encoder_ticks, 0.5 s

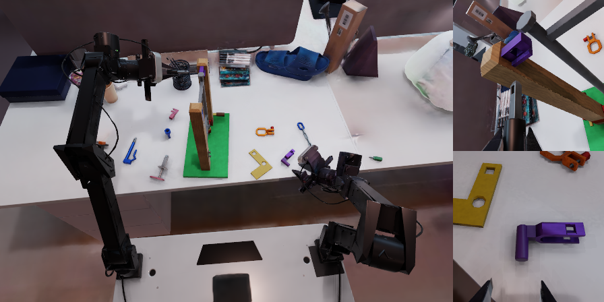R joints -20 66 18 -3 -46 -43, 266 -259 39, 63 53 -57, 65 -76 0, 32. L joints -3 122 132 -61 61 95, 491 135 305, 27 -89 -37, -73 6 -68, 14. Camera -145 8 863, 52 -3 -85, -8 -100 -2
1823,2796,2255,2010,1530,1561,32,2015,3431,3553,1356,2741,3134,14

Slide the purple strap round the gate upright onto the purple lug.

1928,2940,2236,2257,1609,1673,33,2015,3430,3553,1356,2741,3135,0
